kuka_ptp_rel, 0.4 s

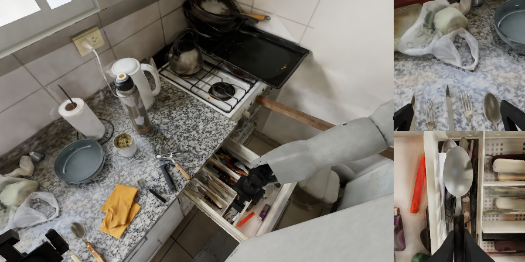R joints 2 -70 58 115 12 -28 37, 203 -275 -83, -3 20 -98, 99 12 -1, 10. L joints -18 23 -1 -125 26 52 -19, 490 300 157, 79 9 -60, 1 -99 -14, 89. Torso joints -232. Base. Head -43 58. Camera 184 0 745, 40 -36 -84, -68 -73 0

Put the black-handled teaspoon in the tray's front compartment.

R: PTP_REL {A1 0.02, A2 3.82, A3 0.60, A4 -5.35, A5 1.55, A6 1.99, A7 -0.87}
R: GRIP(0.0)
